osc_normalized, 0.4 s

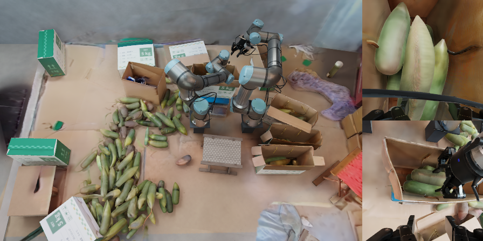R 434 -64 470, -11 40 -91, 7 92 39, 50. L 354 47 317, 17 -1 -99, 98 -4 17, 63. Camera -949 364 2039, 45 0 -89, 0 -100 0

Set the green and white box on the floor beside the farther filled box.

[0.000, 0.000, 0.000, 0.000, 0.000, 0.000, -0.14, -0.039, 0.149, 0.458, -0.159, 0.165, -0.015, -0.43]
